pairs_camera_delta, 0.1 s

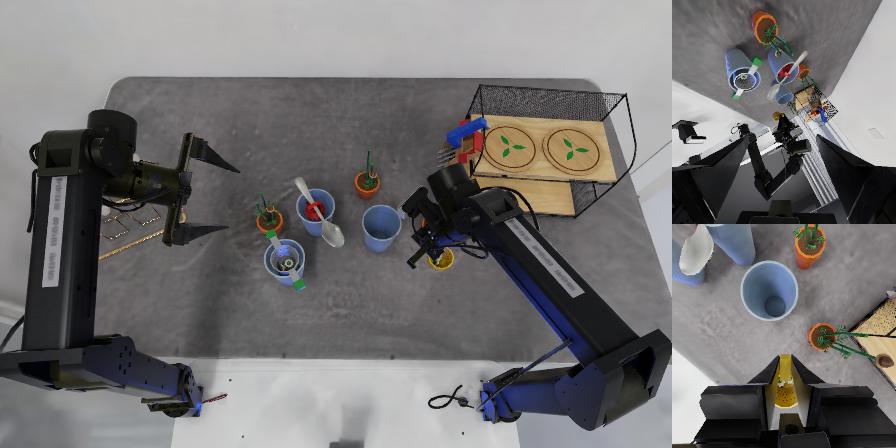R 180 34 803, -17 22 96, 73 -62 27, 13. L -178 -42 656, 76 14 63, 22 -98 -4, 90. Camera 887, -1 -41 -91

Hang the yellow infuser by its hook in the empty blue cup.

R: position x=-27 y=-34 z=-14 rotation rx=-1.0 ry=-0.6 rz=-2.5 grip=-13 | L: position x=+0 y=+0 z=+0 grip=+1
